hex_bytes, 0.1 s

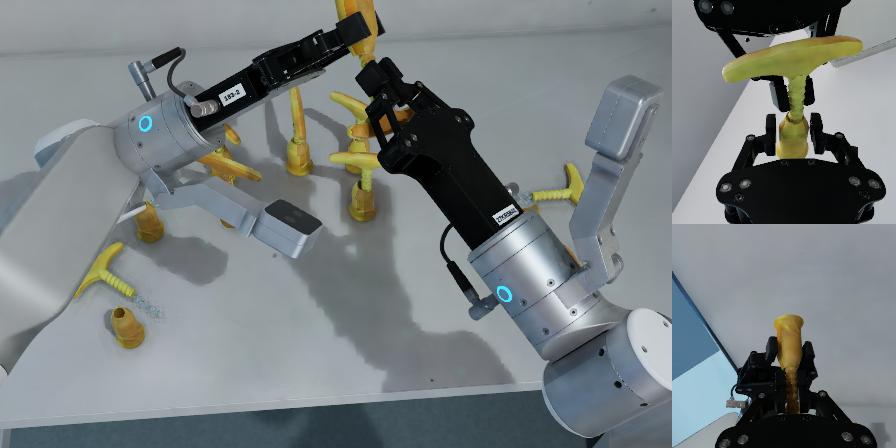R 36 473 409, -59 -27 76, 60 48 64, 10. L 18 456 438, 83 -54 12, 32 65 69, 29. Camera 870, 1 85 52, 100 -1 0

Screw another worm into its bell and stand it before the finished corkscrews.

8008018008577FE8B2FFF80B7FF80580080B7FBFFF
